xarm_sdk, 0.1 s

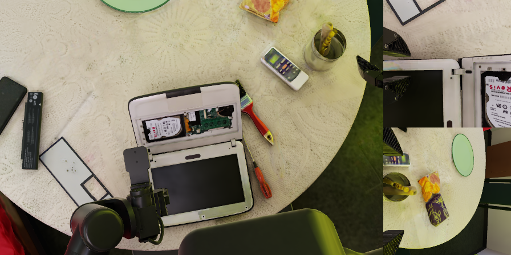R 384 -427 228, 76 33 -55, 40 -92 0, 105. L 200 132 56, 16 -2 -99, -10 -100 1, 31. Camera 162 41 1223, 15 -4 -99, -27 -96 0
right.set_servo_cartesian([383.9, -427.1, 228.5, -179.9, -56.3, 23.6])
right.set_gripper_position(850)
left.set_servo_cartesian([200.2, 131.9, 56.4, 179.6, -9.1, -5.6])
left.set_gripper_position(248)

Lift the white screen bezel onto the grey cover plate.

left.set_servo_cartesian([201.4, 133.0, 50.6, 179.7, -9.1, -5.6])
left.set_gripper_position(240)
